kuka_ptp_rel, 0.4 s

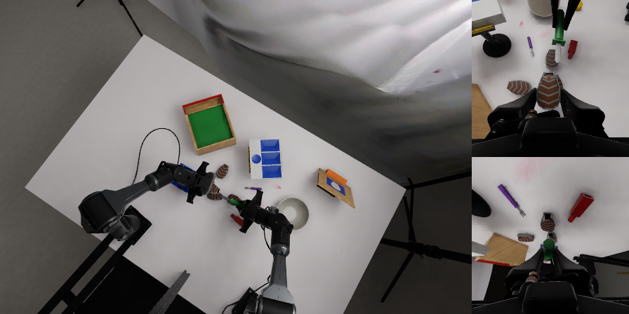R joints 19 106 -65 49 52 68, 304 -40 111, -3 62 -78, -99 -14 -8, 16. L joints -11 100 -52 -45 40 94, 296 105 98, 12 -52 -85, -98 -19 -1, 42. Camera 276 -30 1187, 16 10 -98, 54 -84 0

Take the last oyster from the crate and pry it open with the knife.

R: PTP_REL {A1 0.13, A2 0.05, A3 -0.10, A4 -0.23, A5 -0.09, A6 -0.10}
R: GRIP(0.0)
L: PTP_REL {A1 -0.18, A2 0.07, A3 0.45, A4 -1.26, A5 -0.08, A6 1.56}
L: GRIP(0.0)
